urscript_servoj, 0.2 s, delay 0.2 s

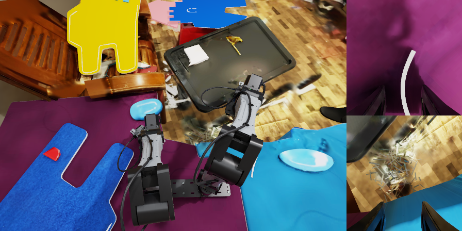R joints -28 86 63 -47 -2 -8, 297 -243 122, 32 -13 -94, -34 -94 2, 41. L joints 7 67 24 -36 -10 -40, 183 143 14, 19 20 -96, 74 -67 0, 39. Camera -104 29 838, 48 1 -88, -2 -100 -2
servoj([-0.4883, 1.4991, 1.0990, -0.8194, -0.0320, -0.1370]) # right
rq_move(150) # right
servoj([0.1149, 1.1627, 0.4263, -0.6242, -0.1781, -0.6966]) # left
rq_move(153) # left

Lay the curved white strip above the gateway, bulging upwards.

servoj([0.1149, 1.1639, 0.4272, -0.6247, -0.1781, -0.6966]) # left
rq_move(255) # left
